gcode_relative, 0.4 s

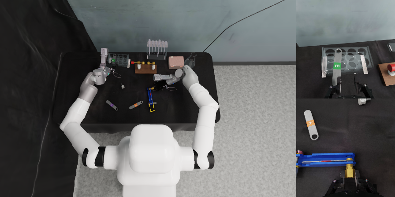R 502 -41 23, -11 70 -70, 99 16 0, 21. L 644 260 120, 75 -17 -64, -11 -99 13, 30. Camera -6 10 1245, 33 -1 -94, 2 -100 1

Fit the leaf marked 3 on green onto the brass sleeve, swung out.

T1 G91 G1 X0.0 Y0.0 Z0.0 A0.0 B0.0 C0.0 S0.0
T2 G91 G1 X10.8 Y11.9 Z-3.7 A3.7 B-0.9 C-1.8 S30.1
